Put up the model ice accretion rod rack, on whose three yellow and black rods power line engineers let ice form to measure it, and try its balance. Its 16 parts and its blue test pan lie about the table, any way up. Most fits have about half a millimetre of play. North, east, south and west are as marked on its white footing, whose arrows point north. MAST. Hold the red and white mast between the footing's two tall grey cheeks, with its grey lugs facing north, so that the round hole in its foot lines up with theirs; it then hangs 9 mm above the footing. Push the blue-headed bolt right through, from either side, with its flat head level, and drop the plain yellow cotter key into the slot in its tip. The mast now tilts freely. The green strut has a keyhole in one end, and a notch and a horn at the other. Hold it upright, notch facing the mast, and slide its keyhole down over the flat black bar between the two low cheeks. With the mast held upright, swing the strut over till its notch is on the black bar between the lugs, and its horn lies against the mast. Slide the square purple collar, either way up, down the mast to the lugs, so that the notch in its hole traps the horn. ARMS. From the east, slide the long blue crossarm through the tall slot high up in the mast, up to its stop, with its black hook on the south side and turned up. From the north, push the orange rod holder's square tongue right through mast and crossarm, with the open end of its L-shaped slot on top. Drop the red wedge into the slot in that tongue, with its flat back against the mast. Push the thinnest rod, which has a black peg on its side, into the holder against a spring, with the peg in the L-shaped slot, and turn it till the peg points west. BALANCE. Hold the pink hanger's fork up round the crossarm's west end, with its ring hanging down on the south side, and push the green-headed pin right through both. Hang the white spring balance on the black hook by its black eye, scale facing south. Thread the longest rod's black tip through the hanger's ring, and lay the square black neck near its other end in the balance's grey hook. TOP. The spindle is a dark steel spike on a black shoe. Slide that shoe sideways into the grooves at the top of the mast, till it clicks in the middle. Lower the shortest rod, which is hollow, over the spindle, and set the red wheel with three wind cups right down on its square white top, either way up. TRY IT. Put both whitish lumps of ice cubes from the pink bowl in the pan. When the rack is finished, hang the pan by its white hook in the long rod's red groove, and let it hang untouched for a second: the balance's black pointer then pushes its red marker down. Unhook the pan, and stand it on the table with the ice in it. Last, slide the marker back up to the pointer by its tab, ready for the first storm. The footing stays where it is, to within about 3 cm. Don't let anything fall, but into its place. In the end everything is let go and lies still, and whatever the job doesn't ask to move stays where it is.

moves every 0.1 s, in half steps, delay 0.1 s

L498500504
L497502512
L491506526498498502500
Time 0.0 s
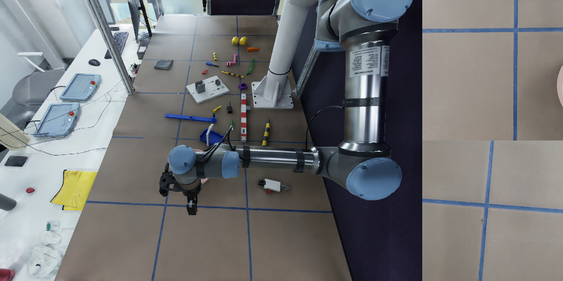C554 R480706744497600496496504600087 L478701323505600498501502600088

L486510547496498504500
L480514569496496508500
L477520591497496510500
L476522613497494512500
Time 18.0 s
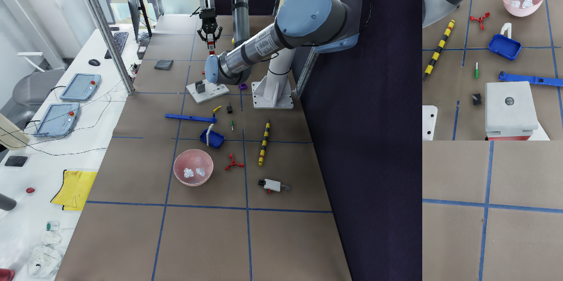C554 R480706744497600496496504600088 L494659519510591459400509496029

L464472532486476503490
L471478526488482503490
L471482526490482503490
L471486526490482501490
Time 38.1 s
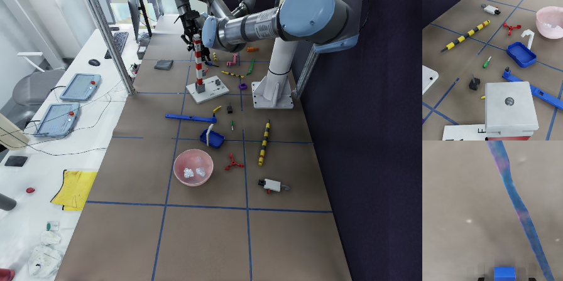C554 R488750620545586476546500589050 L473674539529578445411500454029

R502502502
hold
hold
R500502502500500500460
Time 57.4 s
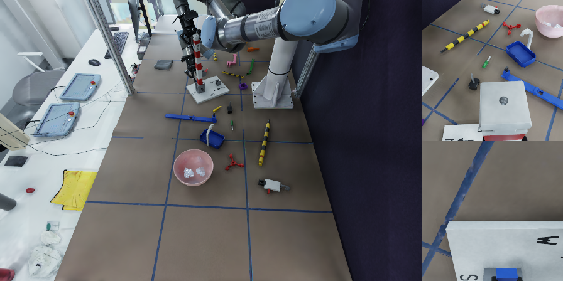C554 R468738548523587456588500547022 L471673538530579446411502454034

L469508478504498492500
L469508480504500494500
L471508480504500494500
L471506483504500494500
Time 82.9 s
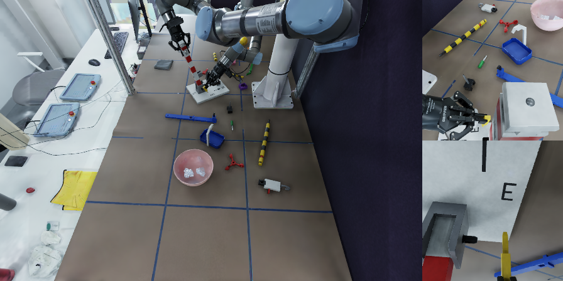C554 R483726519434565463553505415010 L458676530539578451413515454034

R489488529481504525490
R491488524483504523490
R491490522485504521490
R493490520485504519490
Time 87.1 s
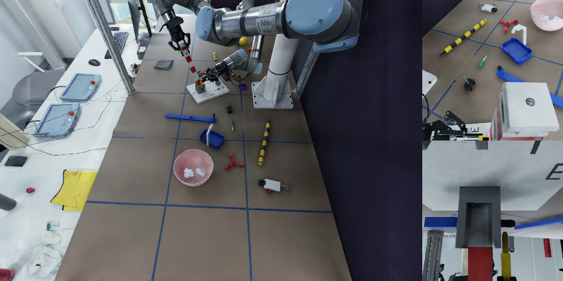C554 R478722531415529456547501412010 L458676530539578451413515454034

R500508500
R500508500
R500508500
R500508500
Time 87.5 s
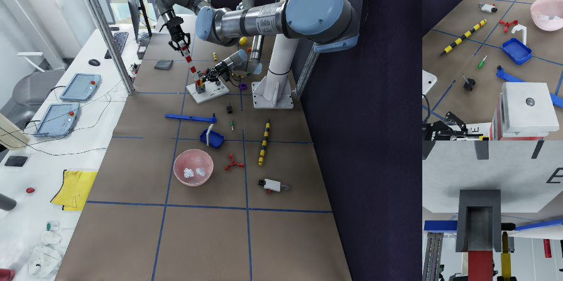C554 R478723531415529456547500412010 L458676530539578451413515454034

R500508500
R502508500
R502506500
R500506500
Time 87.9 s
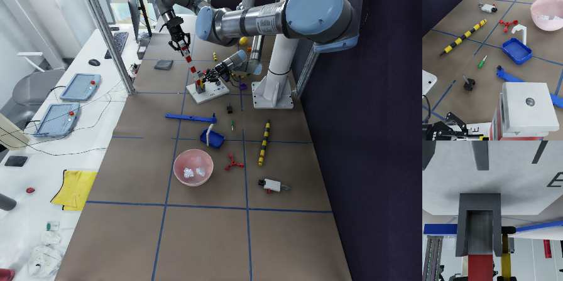C554 R478724531415529456547500412010 L458676530539578451413515454034

R500506500
R500508500
R500508500
R500506500
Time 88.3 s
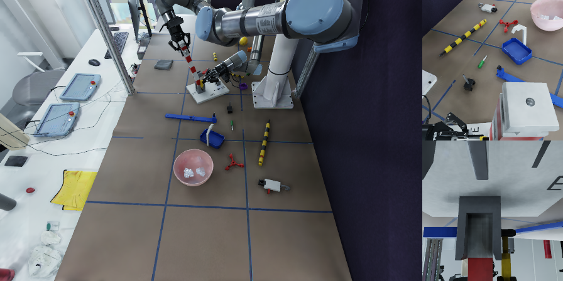C554 R478725531415529456547500412010 L458676530539578451413515454034

hold
hold
hold
hold
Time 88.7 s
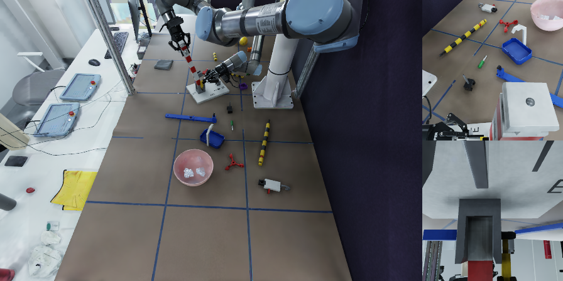C554 R478725531415529456547500412010 L458676530539578451413515454034

hold
R500500500500500502514
R500498500500500502513
R500500500500500502513
R500500500500500500513
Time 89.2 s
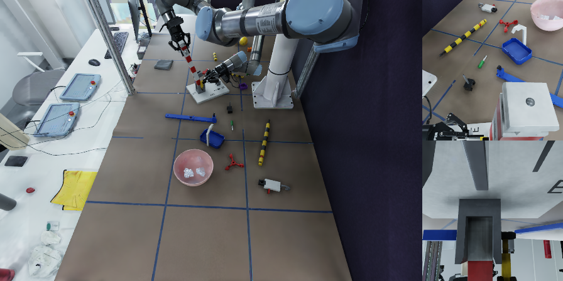C554 R478725531415529455547501412014 L458676530539578451413515454034

R500500500500500500505
hold
hold
hold
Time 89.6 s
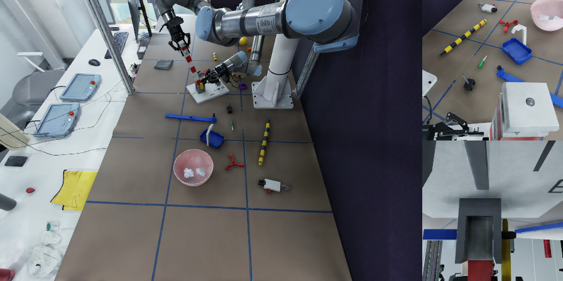C554 R478725531415528455547501412023 L458676530539578451413515454034

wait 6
R504498504
R510496505
R514496507
R516496507
R516496507
R514496507
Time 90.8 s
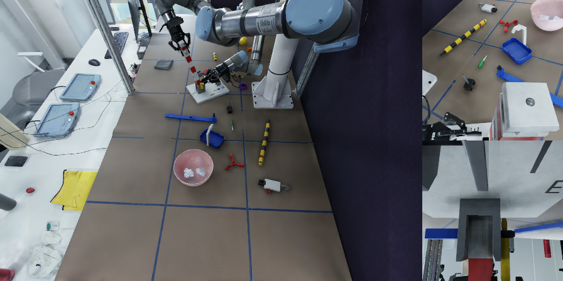C554 R479725531415528455547500412023 L458676530539578451413515454034

R512496507
R512496507
R510496505
R510496505
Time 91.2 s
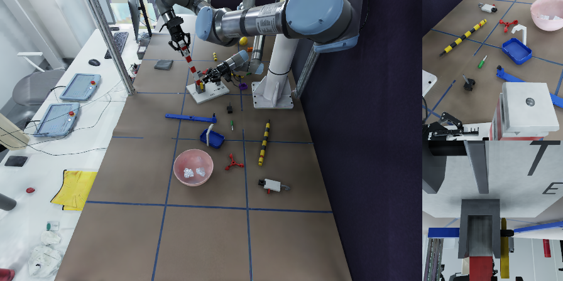C554 R481724532415528455547500412023 L458676530539578451413515454034

R508498506
R508498504
R508498504
R508498504
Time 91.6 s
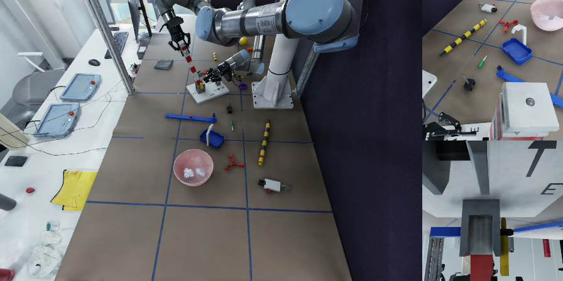C554 R482724533415528455547500412023 L458676530539578451413515454034

R508498504
R508498504
R508498504
R508498504
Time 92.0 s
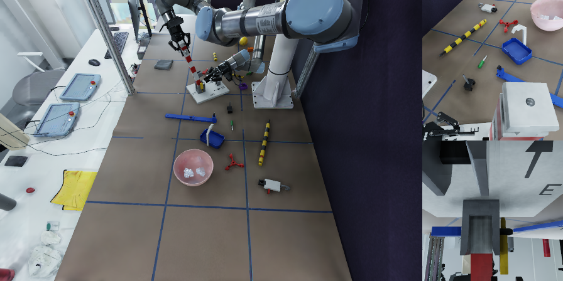C554 R483724533415528455547500412023 L458676530539578451413515454034

R506498504
R506498504
R506498504
R506498504
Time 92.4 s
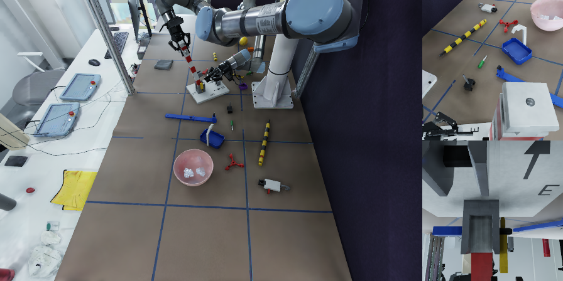C554 R484723534415528455547500412023 L458676530539578451413515454034

R504500502
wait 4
R502500500
R506500496504496498500
R512502491510494497500
R519502485518490495500
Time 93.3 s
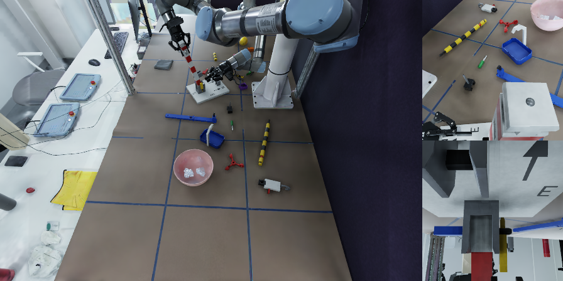C554 R484723534415529455547501412023 L458676530539578451413515454034

R527504481526486493500
R537506476534484490500
R547506478541480488500
R555508479547476485500
